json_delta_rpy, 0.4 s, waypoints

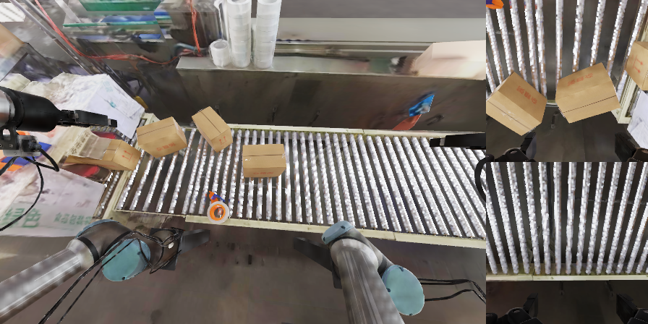R 376 -489 403, 46 3 -89, -1 100 2, 88. L 382 481 420, 49 -1 -87, -3 100 -3, 88. Camera 148 27 740, 39 6 -92, 8 -100 -4

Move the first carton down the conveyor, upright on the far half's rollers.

{"left": {"position": {"x": 33.2, "y": -56.4, "z": -26.7}, "rotation": {"roll": -9.9, "pitch": 4.8, "yaw": 11.2}}}
